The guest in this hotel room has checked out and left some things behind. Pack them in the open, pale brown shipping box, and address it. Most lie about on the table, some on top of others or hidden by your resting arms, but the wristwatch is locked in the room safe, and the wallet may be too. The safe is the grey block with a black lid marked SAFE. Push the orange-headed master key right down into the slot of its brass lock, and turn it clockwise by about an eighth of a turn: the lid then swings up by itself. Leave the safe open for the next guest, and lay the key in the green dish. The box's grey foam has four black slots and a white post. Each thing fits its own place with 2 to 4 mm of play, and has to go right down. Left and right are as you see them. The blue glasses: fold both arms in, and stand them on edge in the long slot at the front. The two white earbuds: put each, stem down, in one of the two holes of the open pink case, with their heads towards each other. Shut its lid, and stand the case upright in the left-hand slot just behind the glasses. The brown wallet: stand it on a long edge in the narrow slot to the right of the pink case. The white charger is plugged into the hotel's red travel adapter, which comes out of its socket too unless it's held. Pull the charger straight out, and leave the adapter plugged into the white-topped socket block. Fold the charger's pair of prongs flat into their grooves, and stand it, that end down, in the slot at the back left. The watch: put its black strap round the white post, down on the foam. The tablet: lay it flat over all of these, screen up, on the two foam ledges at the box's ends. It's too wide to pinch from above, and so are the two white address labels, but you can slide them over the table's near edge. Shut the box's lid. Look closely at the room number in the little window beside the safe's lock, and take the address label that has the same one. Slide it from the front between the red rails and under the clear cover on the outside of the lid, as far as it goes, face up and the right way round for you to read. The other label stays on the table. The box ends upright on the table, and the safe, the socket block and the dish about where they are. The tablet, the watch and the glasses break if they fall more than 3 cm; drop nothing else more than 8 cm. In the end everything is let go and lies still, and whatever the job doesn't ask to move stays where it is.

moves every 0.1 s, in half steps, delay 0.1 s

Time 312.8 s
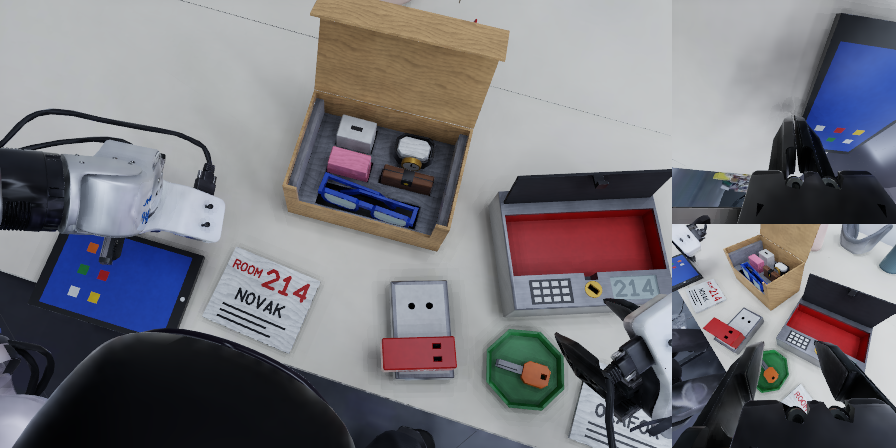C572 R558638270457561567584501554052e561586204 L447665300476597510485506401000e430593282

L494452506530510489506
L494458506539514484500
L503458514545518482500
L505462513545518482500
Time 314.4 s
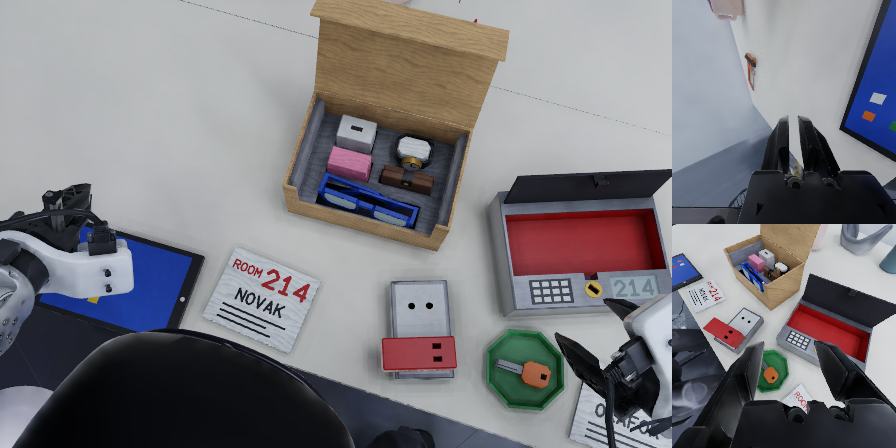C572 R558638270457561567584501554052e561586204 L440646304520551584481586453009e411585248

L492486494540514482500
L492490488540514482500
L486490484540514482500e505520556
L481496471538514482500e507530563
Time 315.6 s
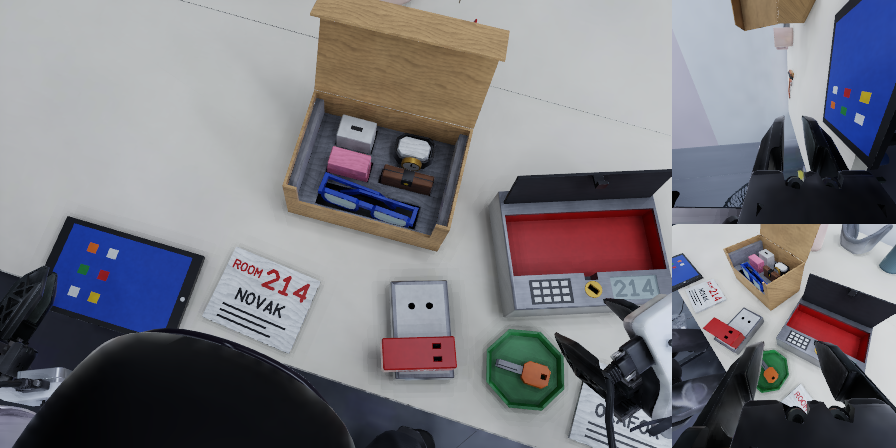C572 R558638270457561567584501554052e561586204 L433650284543505590497600496017e407599251

L498508456506510498500
L495524455502508499507
L492542448499508498507
L489554438497508499500e505548435
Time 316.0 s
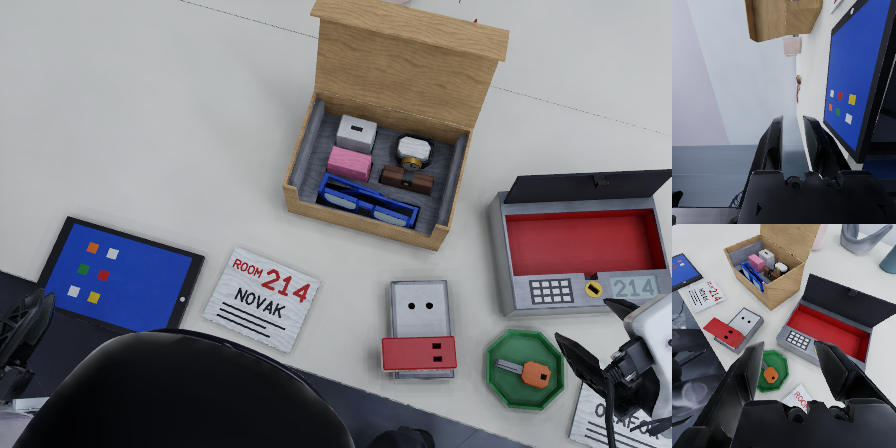C572 R558638270457561567584501554052e561586204 L432652278546497589499600504021e406604242

L491560444496510501505
L494558458496508501500
L494554464496506501500
L494546464494506502500
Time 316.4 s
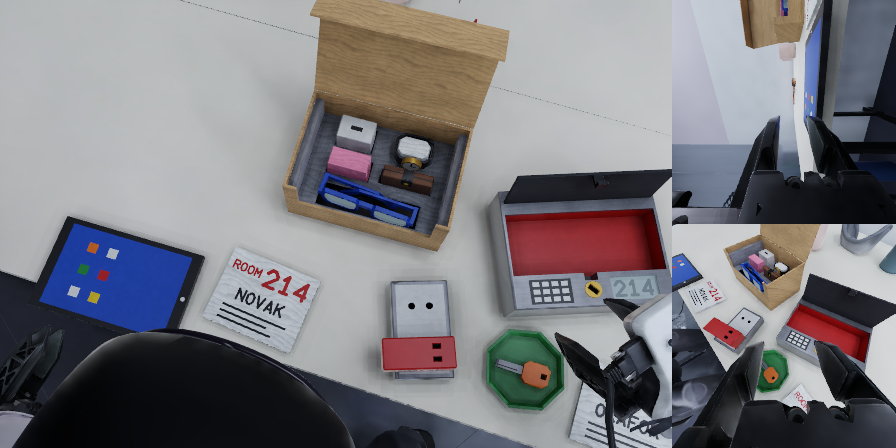C572 R558638270457561567584501554052e561586204 L431664270549496587501600504027e408615232

L495536472494506502500
L495522480496504501500
L501512491
L506506500
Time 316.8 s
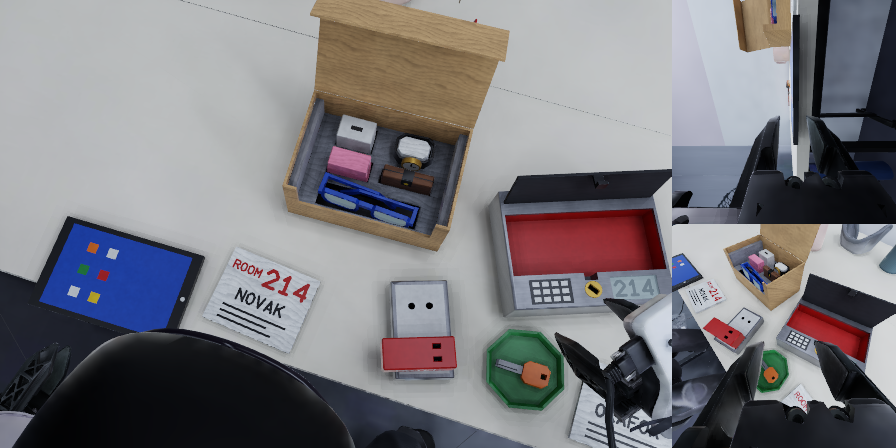C572 R558638270457561567584501554052e561586204 L430668268550497587500600503027e411620229

L508504506
L510504505e504500486
L508504506e505502483
L508504504
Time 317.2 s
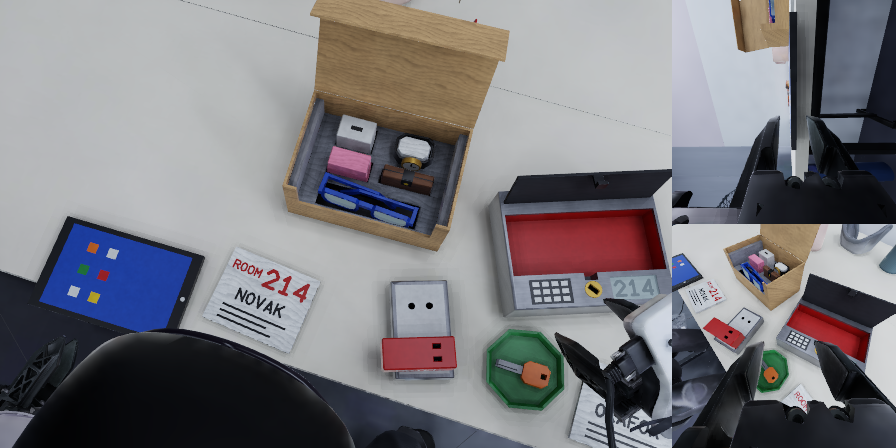C572 R558638270457561567584501554052e561586204 L432669270550497587500600504027e411621228

L506502500
L504502494
L502500493
L499500492
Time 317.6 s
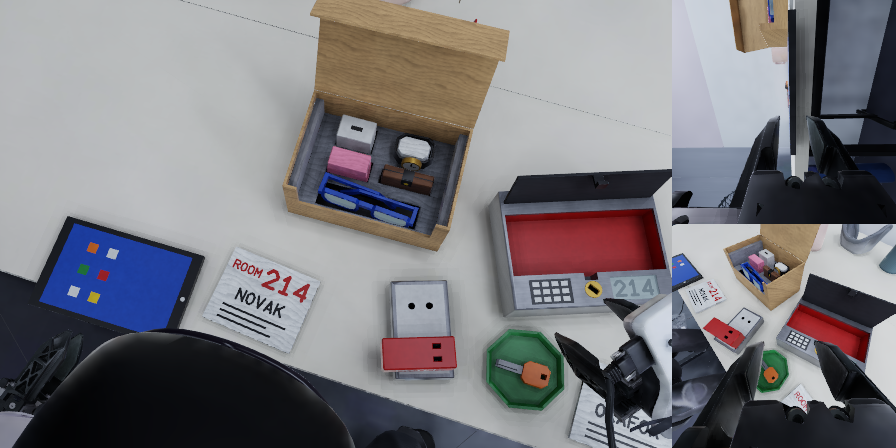C572 R558638270457561567584501554052e561586204 L433669271550497587500600503027e412621227

L499500492
L499500492
L499500492
L500500494
L501500496
hold
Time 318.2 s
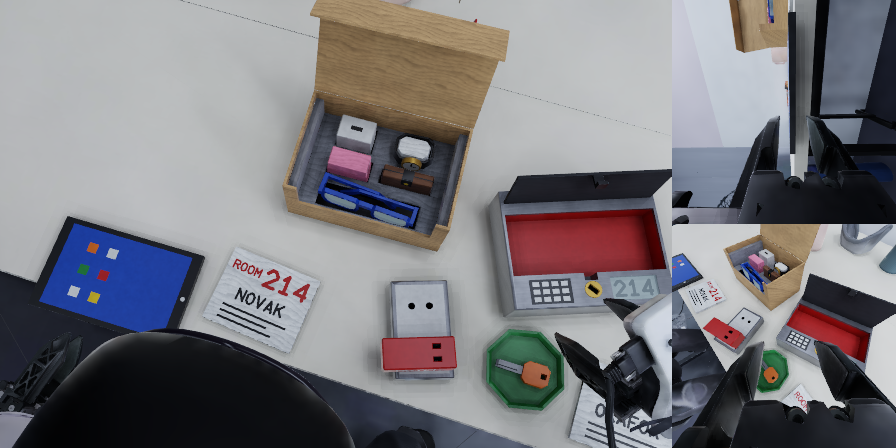C572 R558638270457561567584501554052e561586204 L433669271550498587500600502027e412621227

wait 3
L506500513501504502500
L512500523
L512500523500504500500
L512498523
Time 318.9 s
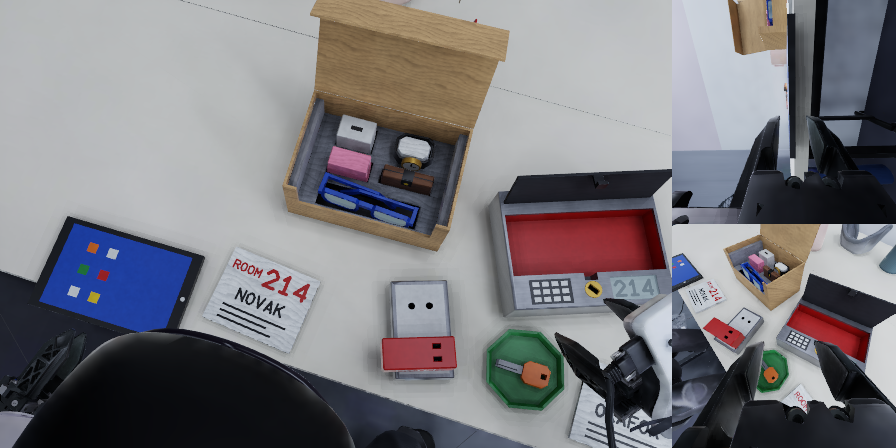C572 R558638270457561567584501554052e561586204 L434670272552499585500600502027e411621228

L510498524
L512498523
L507498519e504506494
L506498517503500501495e506506492
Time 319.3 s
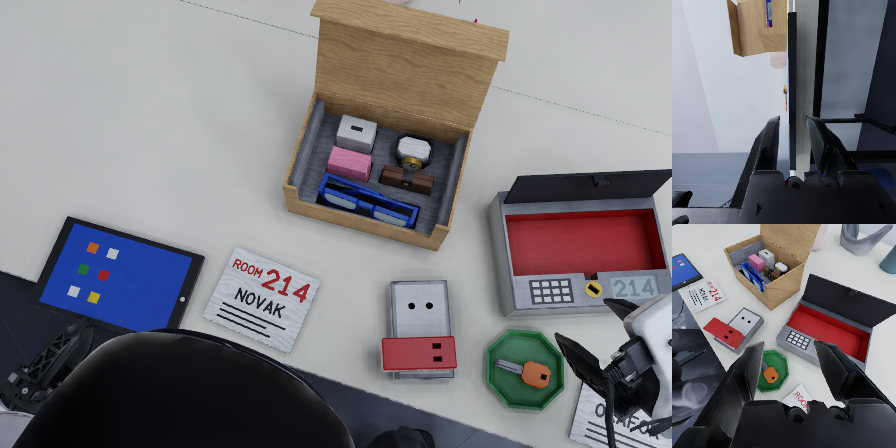C572 R558638270457561567584501554052e561586204 L436670275553499585500600501027e411621229

L506498517503500501495
L508498518
L510498518
L507496514501500497491
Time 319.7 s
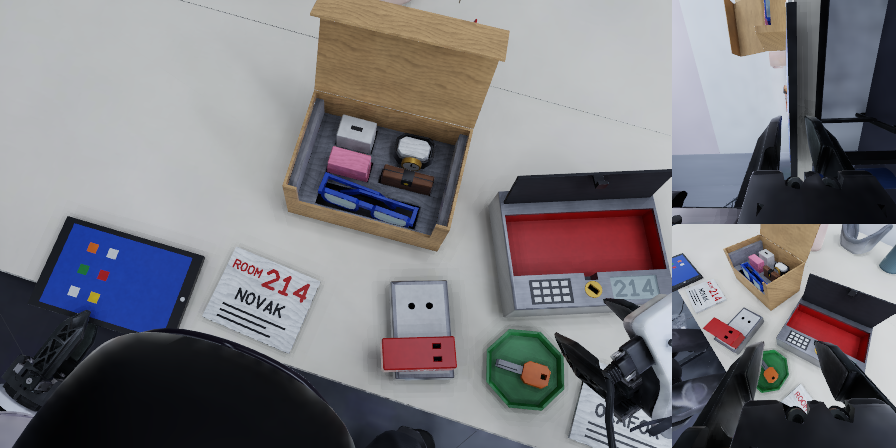C572 R558638270457561567584501554052e561586204 L437670277553500585499600501023e412622228

L504496511504498499491
L503498508502498499495
L501498508
L501498508
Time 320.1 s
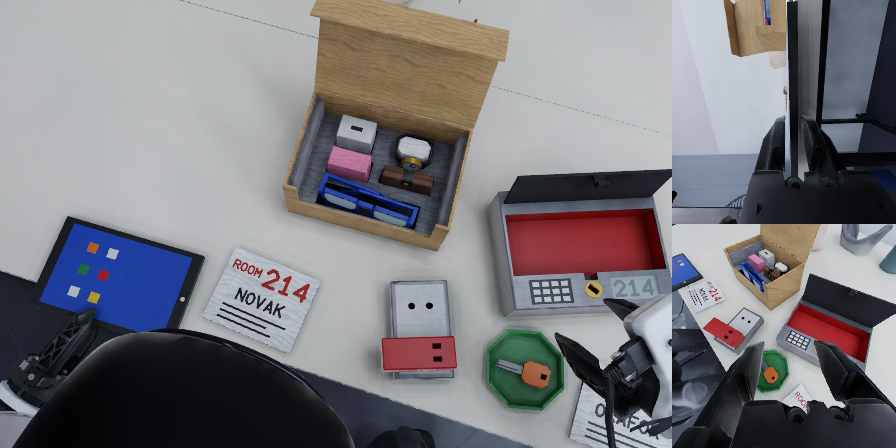C572 R558638270457561567584501554052e561586204 L438670278553499585499600501015e412622228

L500498506
L500498506502500499485
L499498504502500499485
L501502502500500500493
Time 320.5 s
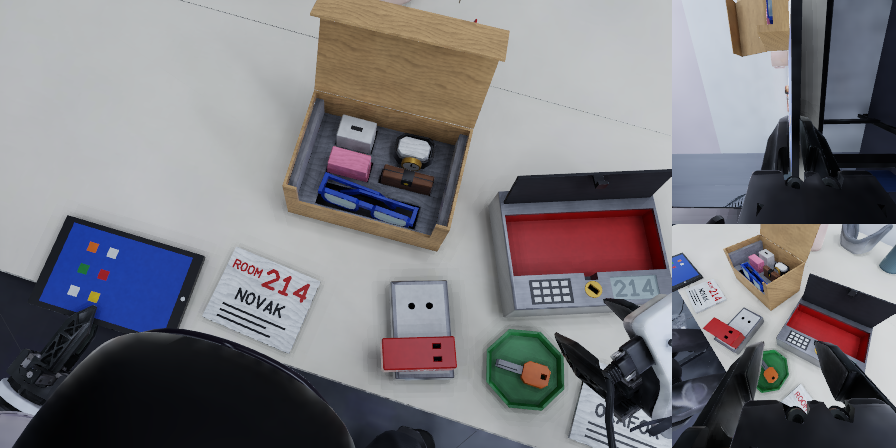C572 R558638270457561567584501554052e561586204 L438669278553498585500600502008e412622228

L498502501500500500493
L500502500500500500493
hold
hold
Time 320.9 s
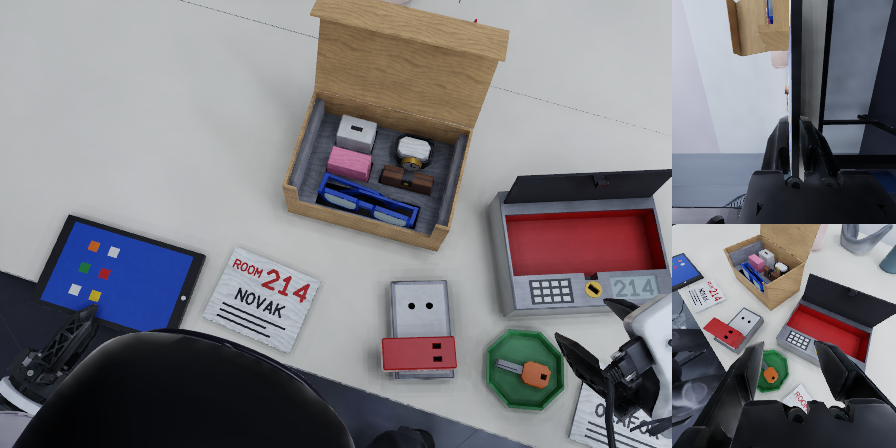C572 R558638270457561567584501554052e561586204 L438669279553498585500600502008e412622228

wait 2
L499486498
L499470498
L500458500
L502448506
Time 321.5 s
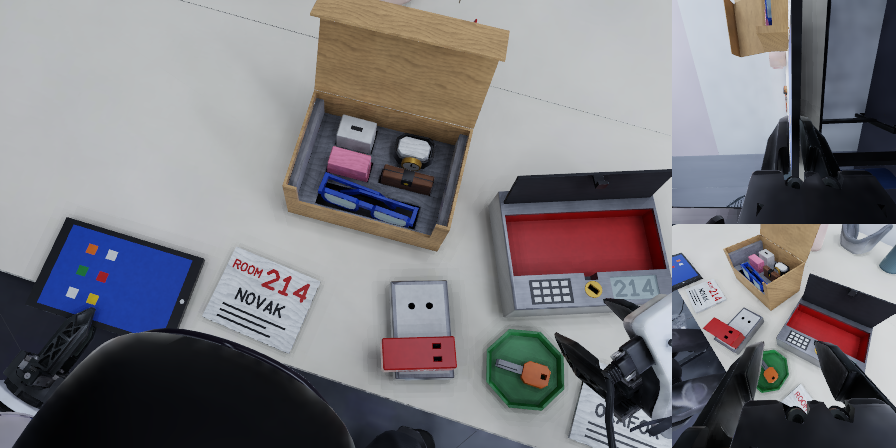C572 R558638270457561567584501554052e561586204 L437667277553502585497600500008e411618227

L518448509505500496493
L530452508503502497493
L558442507501504497493
L577430507500506500493
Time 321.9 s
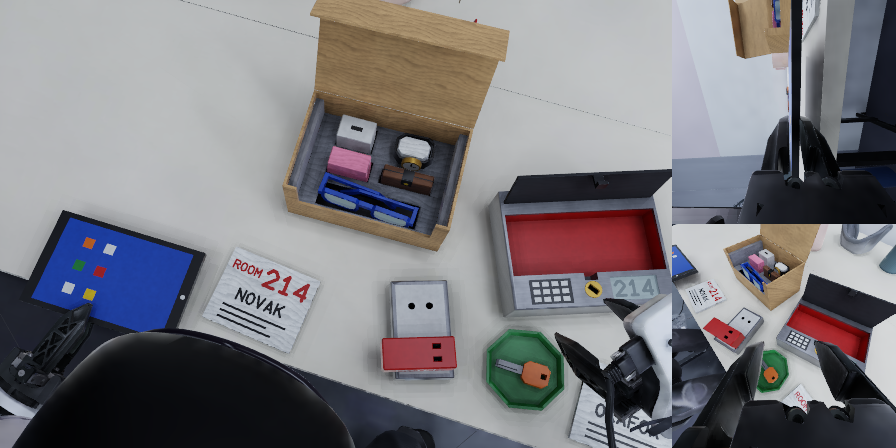C572 R558638270457561567584501554052e561586204 L440661277553503585497600499008e409613226

L599418512502506499493
L613414520506508498493
L606424525508506497493
L595438522508504497493
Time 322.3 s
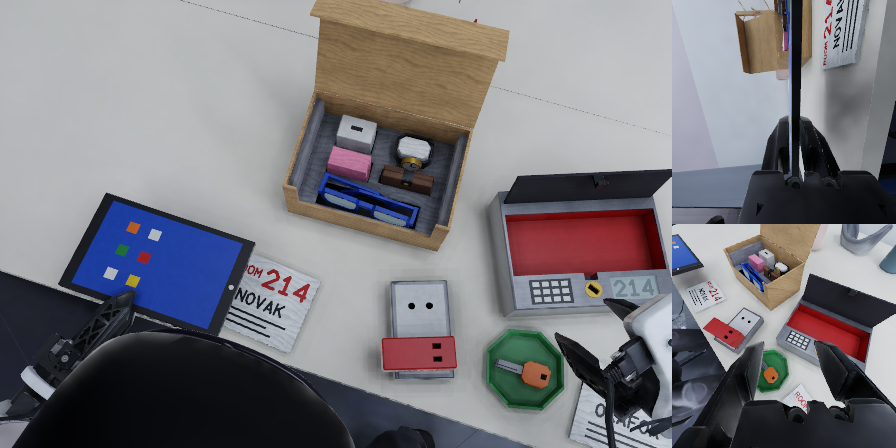C572 R558638270457561567584501554052e561586204 L458650280555507583494600496008e409610223

L586450521506504498493
L584456524508502497493
L585460525507502495493e536578494
L581462525507502495493
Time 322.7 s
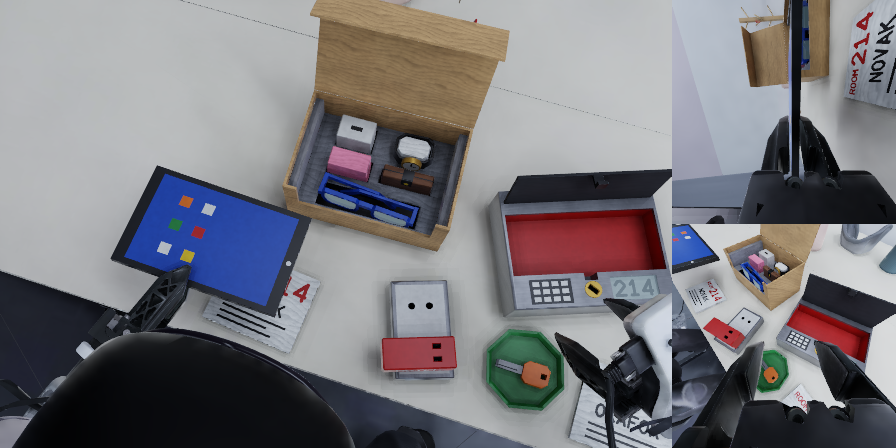C572 R558638270457561566584501554052e561586204 L470645284555506583493600497008e412617223

L581468525505504496493
L580472529507502495493
L581474531507500495493
L555482519506502498493
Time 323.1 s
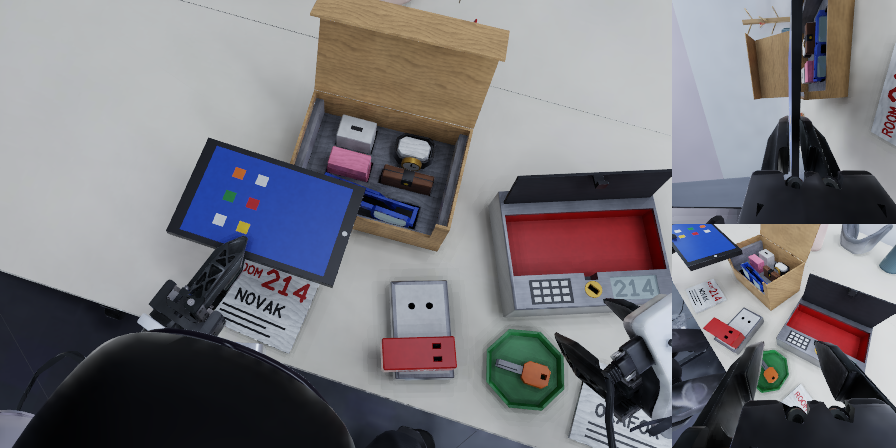C572 R558638270457561566584501554052e561586204 L485642292554504584495600498008e422633225

L553484520508502497493
L536484513508502497493
L523480507507502495493
L508482497505502496493
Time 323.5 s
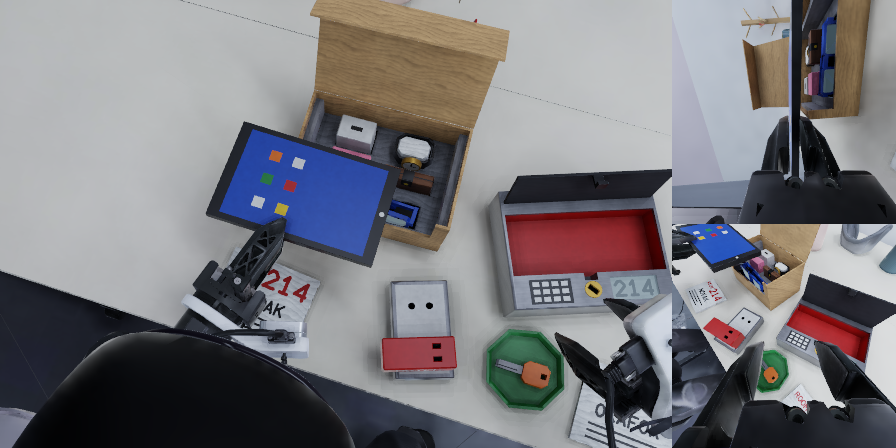C572 R558638270457561566584501554052e561586204 L491643294554505584494600498008e429640228

L508476497506502494493
L508476497508502493493
L508476497508504493493
L506476498509502495493
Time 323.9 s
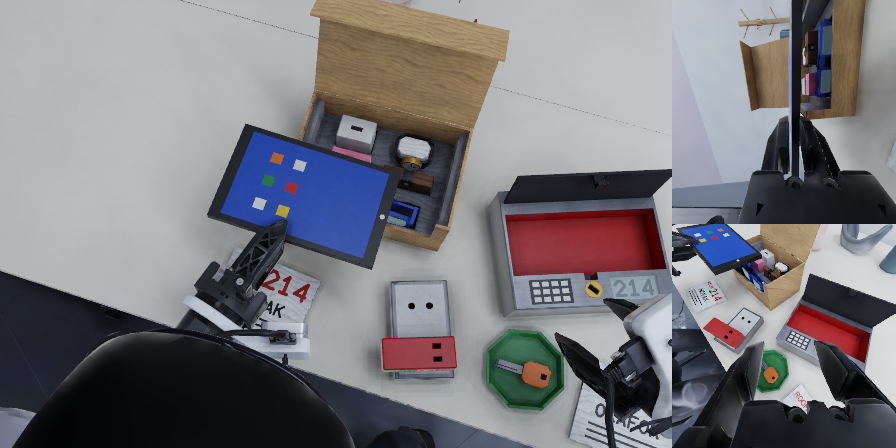C572 R558638270457561566584501554052e561586204 L491643294554505584494600498008e429640228

L506484498505502496493
L502492499
L502496499
hold
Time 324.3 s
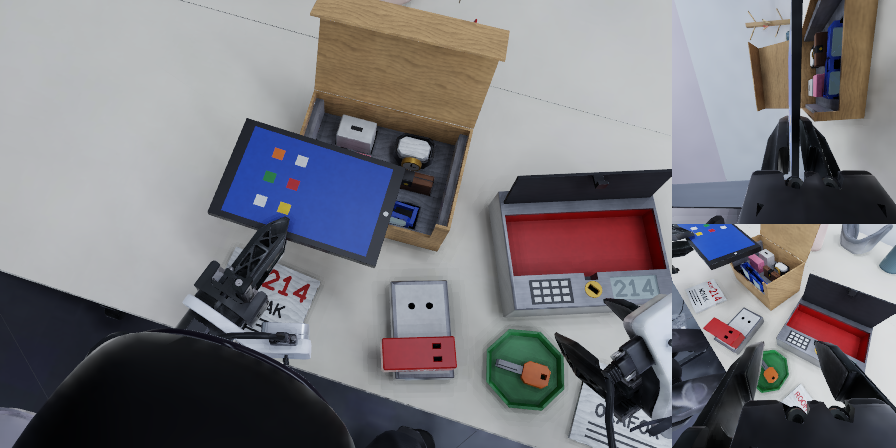C572 R558638270457561566584501554052e561586204 L492641294554502584496600501008e430640229

hold
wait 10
L509500525499498498493
L515500550501496496493
L521504567501494496493
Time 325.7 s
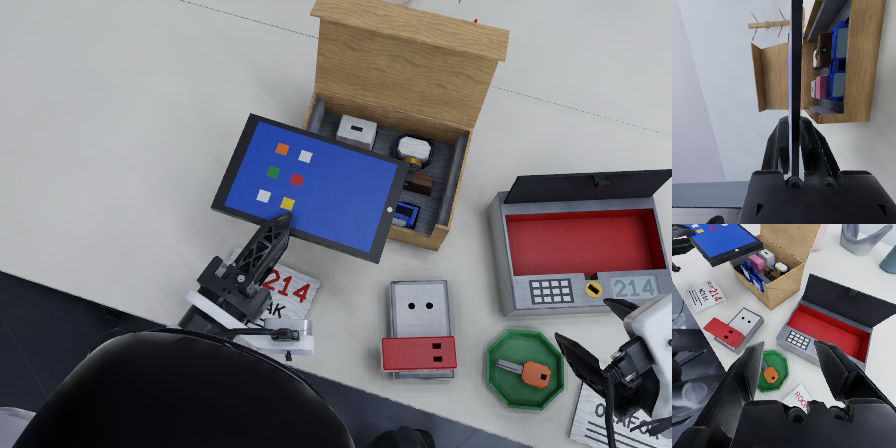C572 R558638270457561566584501554052e561586204 L494639298554498584498600503008e432642232

L520512569497494499493
L534514554497494499493
L545516537
L532514519
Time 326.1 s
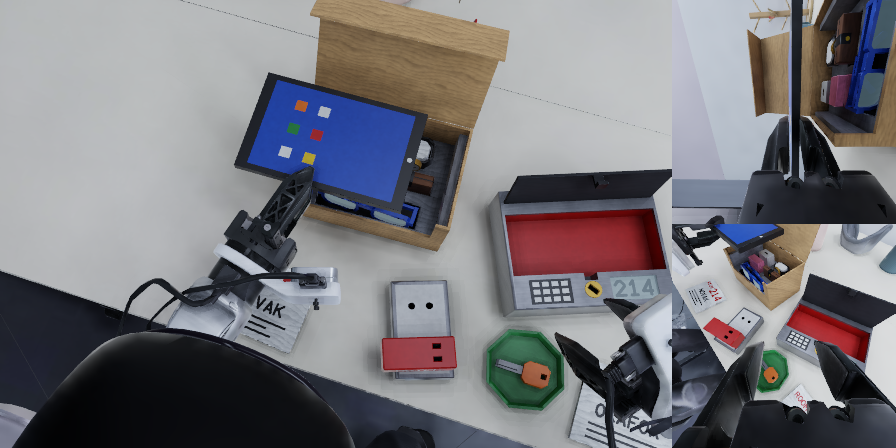C572 R558638270457561566584501554052e561586204 L499639307552497585501600503008e438646240

L531512504
L532508495
L536504494
L532504493
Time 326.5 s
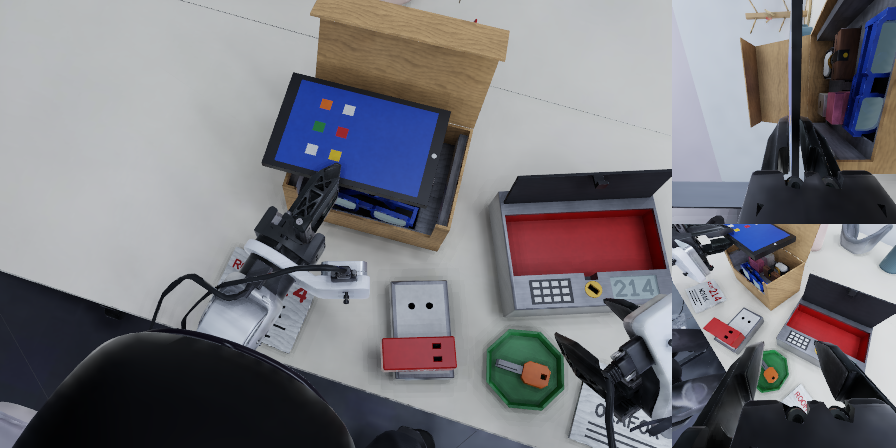C572 R558638270457561566584501554052e561586204 L506641308552499586501600501008e445647241

L520502497
L515506499
L510510499
L510512499
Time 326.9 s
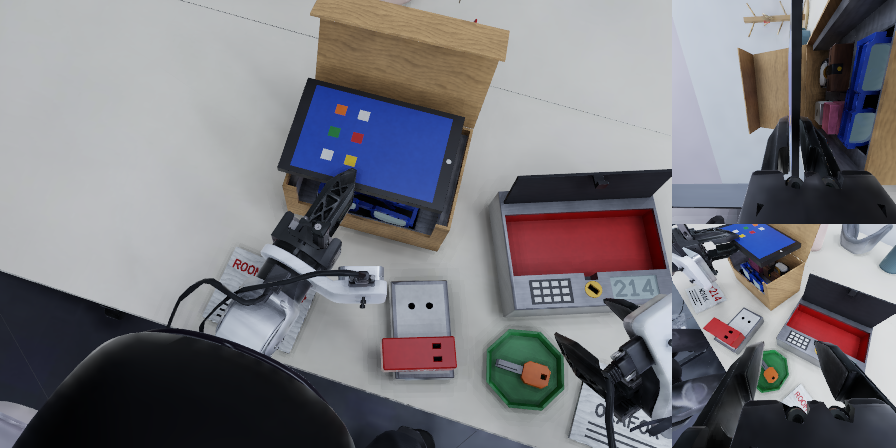C572 R558638270457561566584501554052e561586204 L508642307551499586500600501008e447648241

L512510498e502500512
L512514498e503500514
L510510499
L506508500
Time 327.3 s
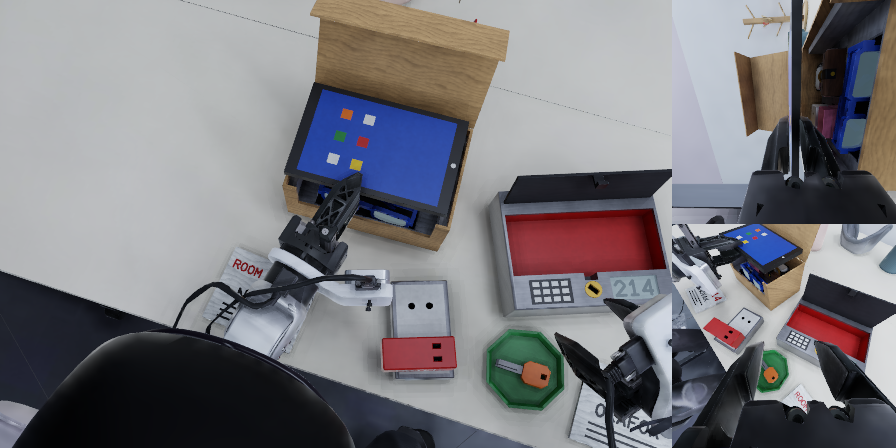C572 R558638270457561566584501554052e561586204 L509645307551499586499600502008e448648242

hold
L504498501
L503496501
L503496501
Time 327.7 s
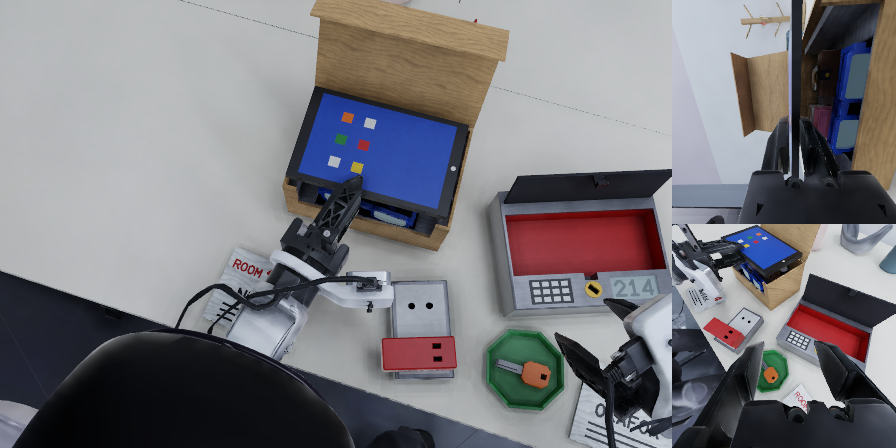C572 R558638270457561566584501554052e561586204 L510645307551499586499600502008e448648243

hold
hold
hold
L502504499
L502508499499500498493
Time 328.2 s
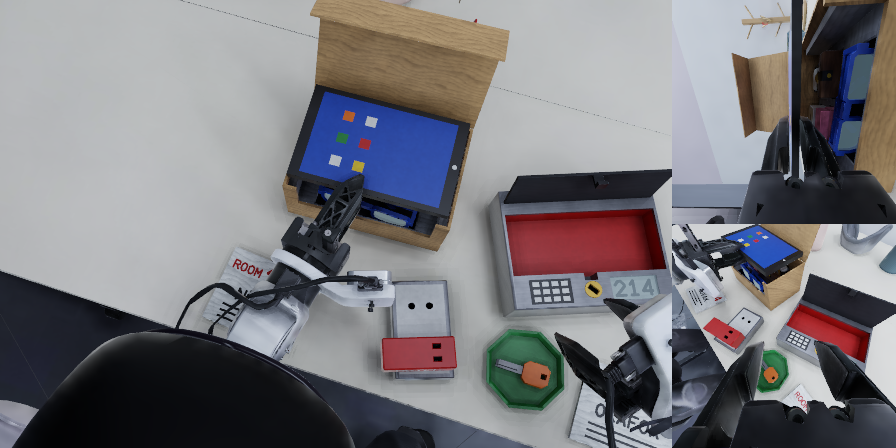C572 R558638270457561566584501554052e561586204 L510645307551498586499600502008e448648243

L502512499
L502512499497500497493
L502512499
L501510497
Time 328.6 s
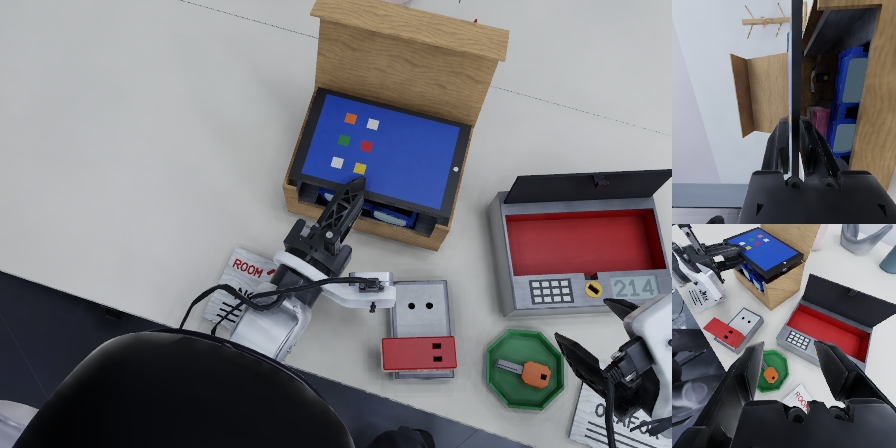C572 R558638270457561566584501554052e561586204 L510647307551498586501600502008e448648243

L499512498
L499512498
L499518498
L497520499
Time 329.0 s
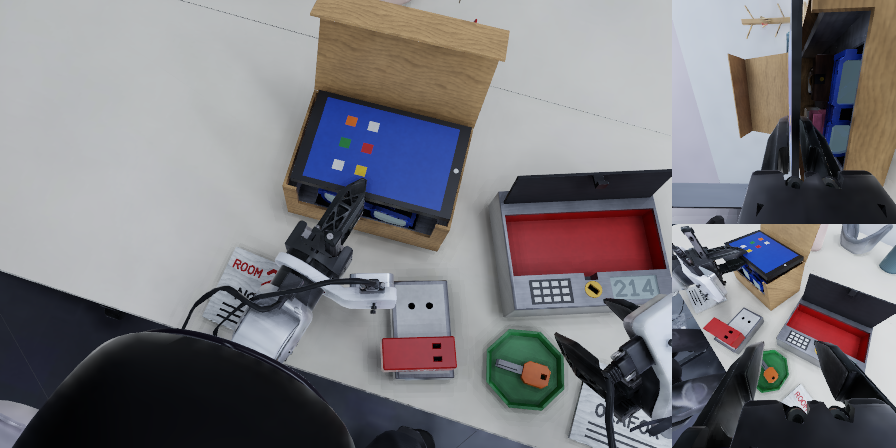C572 R558638270457561566584501554052e561586204 L511648307551498586501600502008e449648242

L498522501
L498522501
L498516501
L497508499
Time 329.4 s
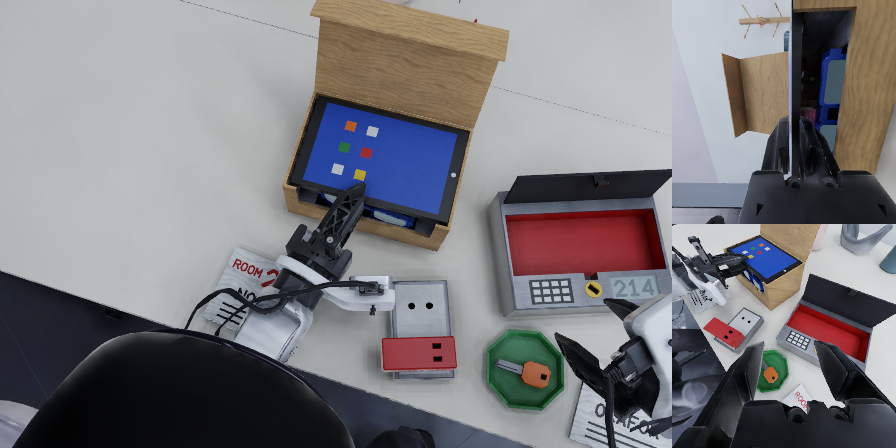C572 R558638270457561566584501554052e561586204 L510651307551498586501600502008e449648242

L497504499
L497504499
L497504499
L497504499
hold
L500502500500500500514
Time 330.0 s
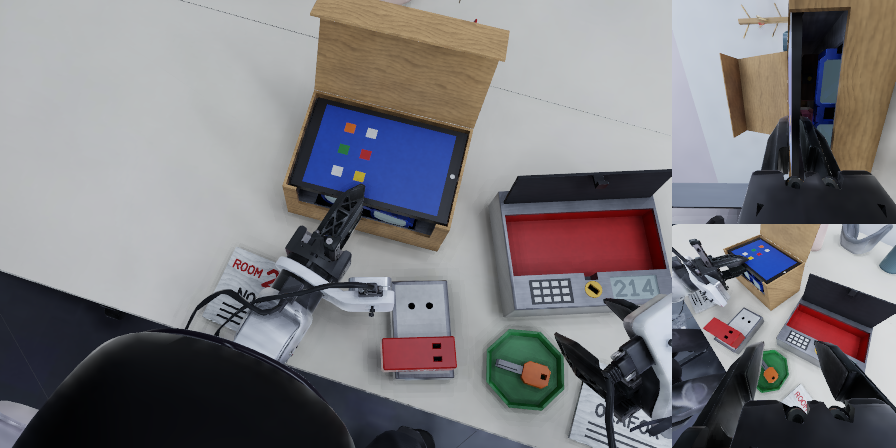C572 R558638270457561566584501554052e561586204 L510651307551498586501600501008e449648242

L500502500500500500506
hold
L500506500
L500506500
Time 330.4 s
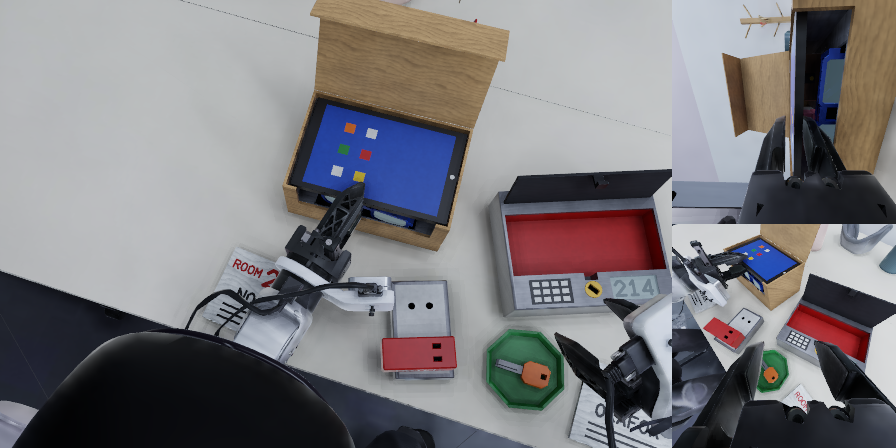C572 R558638270457561566584501554052e561586204 L510651307551497586502600502014e449648242

L500504500
hold
hold
hold
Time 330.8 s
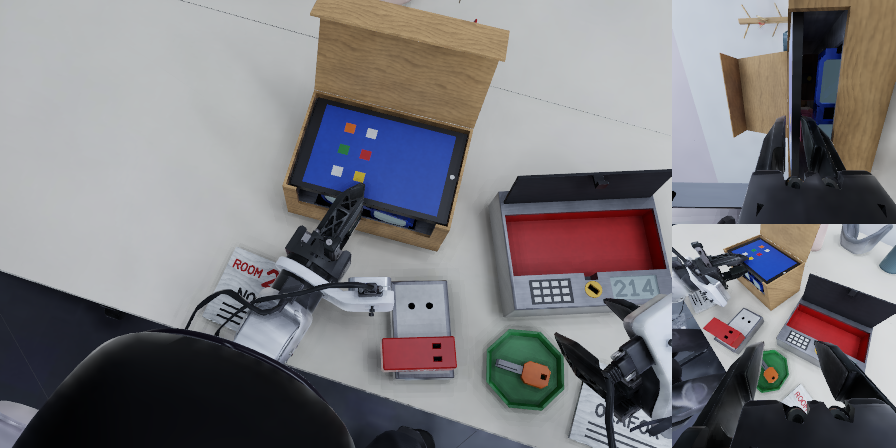C572 R558638270457561566584501554052e561586204 L510651307551498586501600502014e448648242

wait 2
L483500489
L467502480
L459498472
L458496470
L464484476498504501500
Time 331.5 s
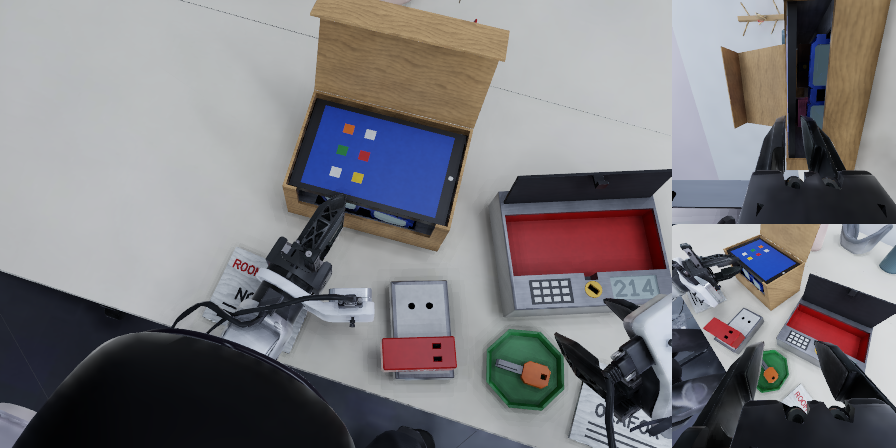C572 R558638270457561566584501554052e561586204 L504652304551498586501600501014e443647239

L471472483495508504500
L468450492490516508500
L457440498485520512500
L460440525485520512494
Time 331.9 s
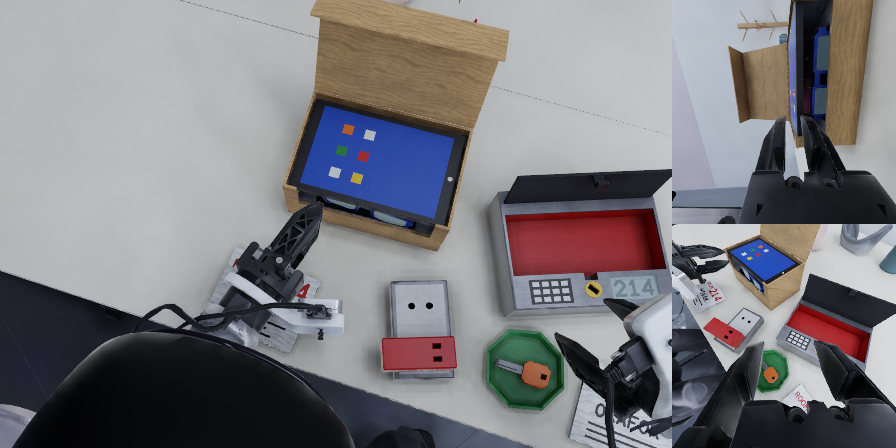C572 R558638270457561566584501554052e561586204 L498648301556505583496600497014e434644239

L472446546485520512494
L479458554486516509500
L484470563488514508500
L490480574487512506500
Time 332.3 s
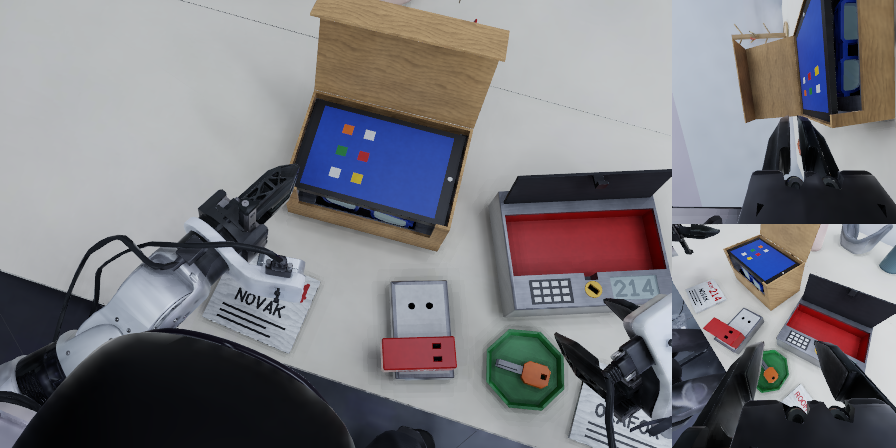C572 R558638270457561566584501554052e561586204 L493638309566517573487599489007e425637251

L490486582490510508500
L492492585490506508500
L494494587490506508500
L494494585492504507500
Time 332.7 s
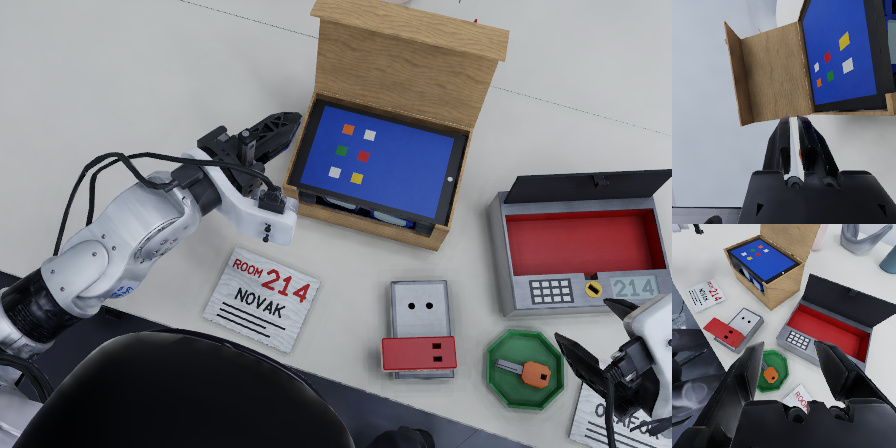C572 R558638270457561566584501554052e561586204 L494637320570523568482597486007e426633262

L492496585493502505500
L493496583493502505500
L491496558
L489494553496500501500
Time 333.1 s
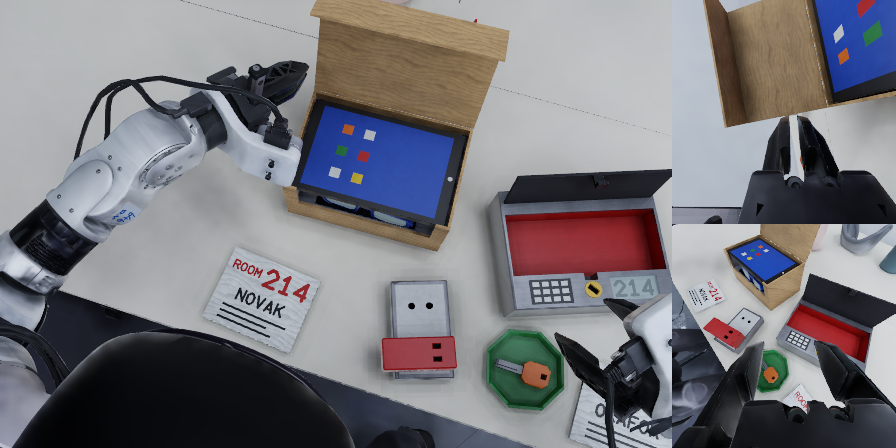C572 R558638270457561566584501554052e561586204 L495637333572529563477596482007e430628272

L491490552498500501500
L493484558
L492488543499498498500
L500488532499500498494
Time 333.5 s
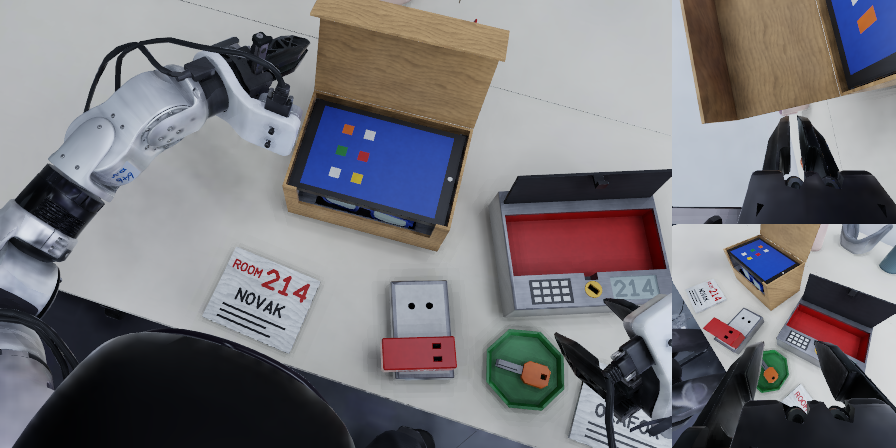C572 R558638270457561566584501554052e561586204 L495638340572532561474595481007e434625277

L505484528501498497494
L507482527
L503482527
L503482527503498497500
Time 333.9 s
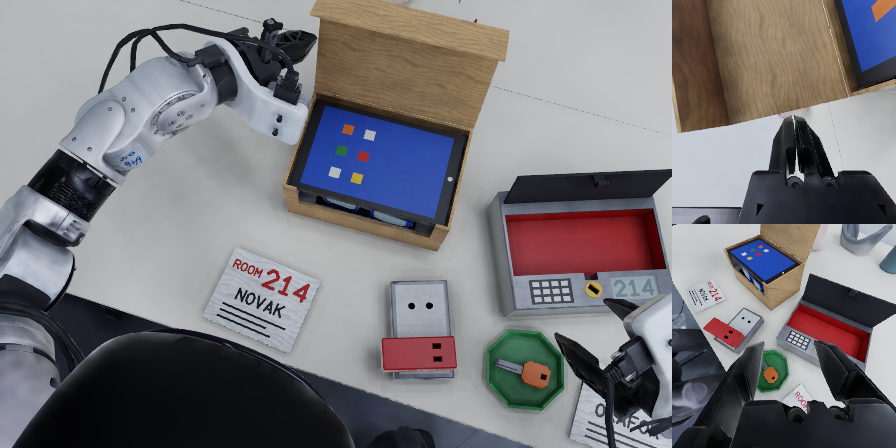C572 R558638270457561566584501554052e561586204 L497639343572534560473594479000e437623280

L504480524
L504480524
L501480521
L499478515
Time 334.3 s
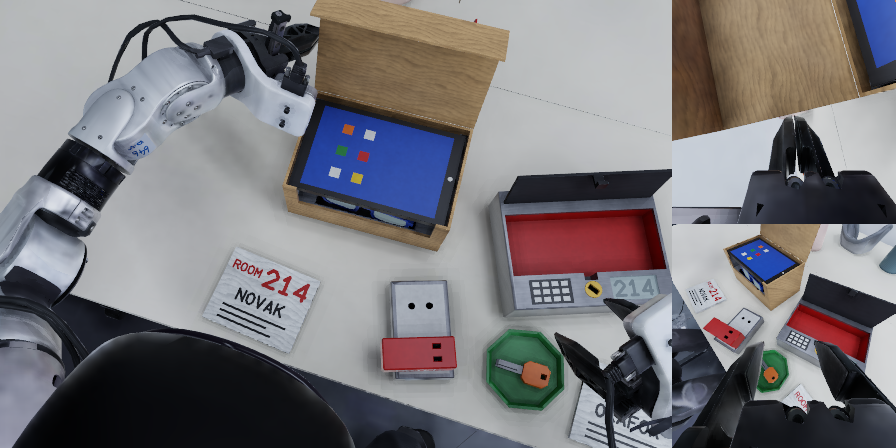C572 R558638270457561566584501554052e561586204 L498639345572535560472594479000e439622282

L498476511502498495500
L498474511502498495500
L498476511502498495500
L498474511504496494500
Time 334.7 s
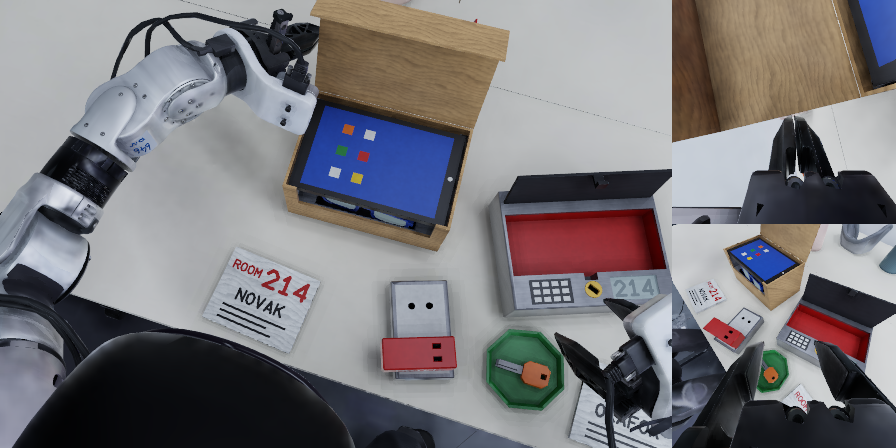C572 R558638270457561566584501554052e561586204 L499639346572535559472594479000e440622282

L497480510502496495500
L496484508
L498490505
L497496503
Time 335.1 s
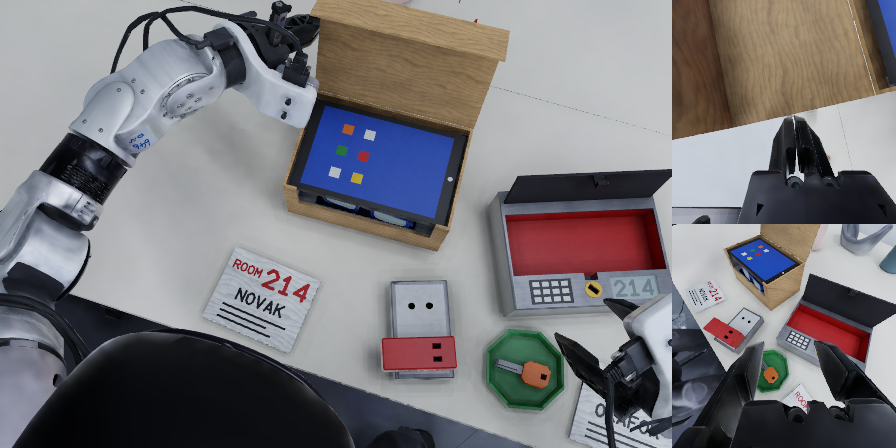C572 R558638270457561566584501554052e561586204 L499637346573533560474594480000e440622282

L497498503
hold
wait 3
L512506509
L522512516
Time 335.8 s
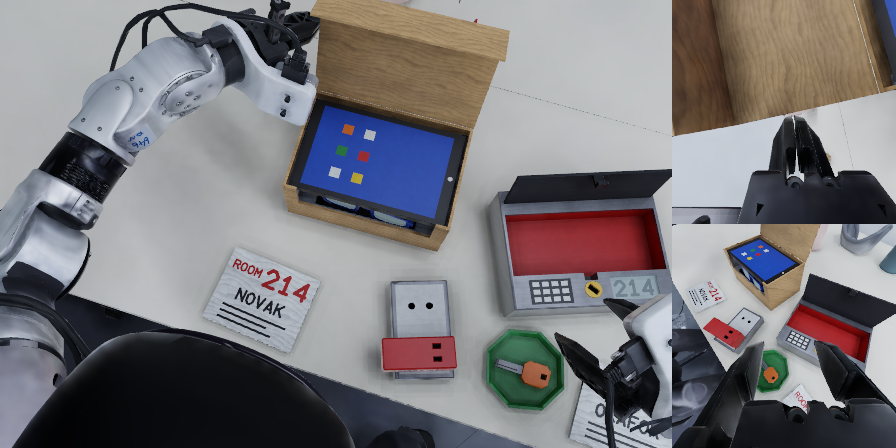C572 R558638270457561566584501554052e561586204 L499636347572532561475595480000e441621283

L531520521502502499500
L534530518
L517508494
L500482468
